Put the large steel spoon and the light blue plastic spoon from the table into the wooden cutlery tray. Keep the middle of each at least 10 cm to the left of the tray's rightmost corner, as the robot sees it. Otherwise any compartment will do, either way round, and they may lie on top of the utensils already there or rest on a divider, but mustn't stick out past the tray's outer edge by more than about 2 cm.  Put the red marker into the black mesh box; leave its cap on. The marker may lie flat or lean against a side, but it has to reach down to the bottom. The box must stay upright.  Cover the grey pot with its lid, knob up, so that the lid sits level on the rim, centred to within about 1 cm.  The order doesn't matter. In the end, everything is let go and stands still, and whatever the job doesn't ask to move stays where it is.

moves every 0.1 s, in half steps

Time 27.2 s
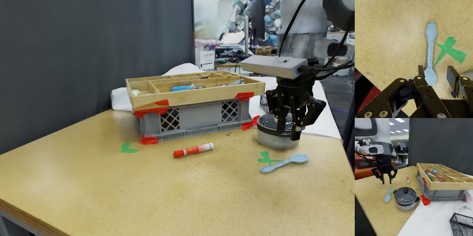C520 R563560367501600500463500593038e623406324

R493506499
R493504499
R493504499
R493504499
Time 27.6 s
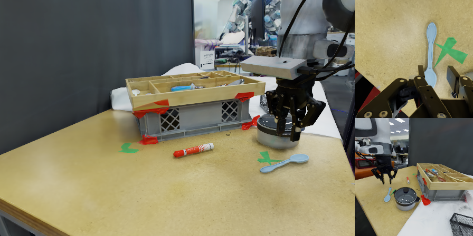C520 R563560367500600500463500593038e622406325

R494504500
R497504503
R497502506
R497502506
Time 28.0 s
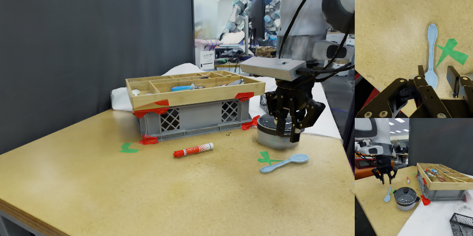C520 R562560366500600500464500593038e622406325

R497500506
hold
hold
hold
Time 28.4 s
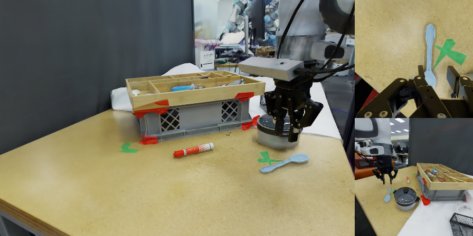C520 R562560367500600500464500593038e621406325

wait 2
R501516499
R501534499
R500564500
R500586503
R500596506
